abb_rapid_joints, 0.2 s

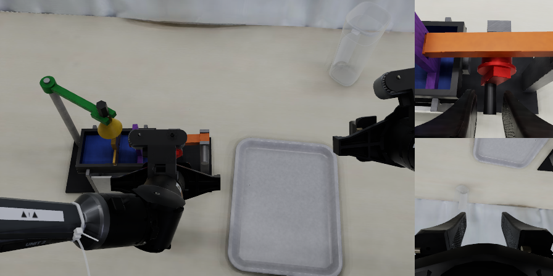R joints -5 62 -48 0 38 -1, 302 -245 256, 66 13 -74, -19 98 0, 49. L joints -61 106 -56 59 44 -110, 290 44 101, 65 7 -76, 9 -100 -1, 23. Camera -15 -45 743, 50 4 -86, 8 -100 0
T_ROB_R: MoveAbsJ [-5.2,62.3,-48.1,0.4,37.7,-0.9], vmax, fine, tool0;
T_ROB_R: g_MoveTo 49.2;
T_ROB_L: MoveAbsJ [-61.4,105.7,-55.6,59.1,44.2,-110.0], vmax, fine, tool0;
T_ROB_L: g_MoveTo 22.6;

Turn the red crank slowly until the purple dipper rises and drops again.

T_ROB_L: MoveAbsJ [-61.0,106.6,-55.4,60.0,43.1,-111.5], vmax, fine, tool0;
T_ROB_L: g_MoveTo 22.9;
